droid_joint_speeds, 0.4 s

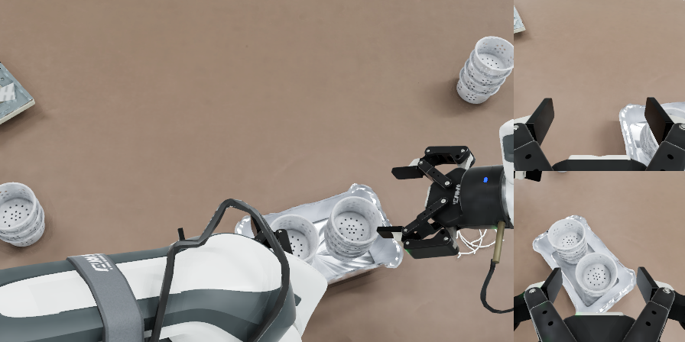R joints -6 -41 17 -165 73 125 -110, 353 -208 164, 22 71 -67, 96 -28 2, 88. L joints -35 -12 -45 -137 57 114 -123, 297 13 177, 81 22 -55, 26 -97 -1, 88. Camera 2 -2 867, 48 -4 -88, 4 -100 7

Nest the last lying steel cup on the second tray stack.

[-0.07, -0.04, -0.02, 0.02, -0.19, -0.05, 0.08, 0.00, 0.00, 0.00, 0.00, 0.00, 0.00, 0.00, 0.00, 0.00]
